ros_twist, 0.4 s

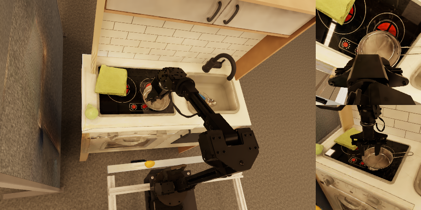R 274 13 64, 0 0 -100, 48 -87 0, 34. Camera -7 251 700, 35 -34 -87, -10 -94 32

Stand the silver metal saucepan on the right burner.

twist: {linear: {x: -0.007, y: 0.028, z: -0.002}, angular: {x: -0.01, y: 0.00, z: -0.07}}
gripper: {position: 0.035}
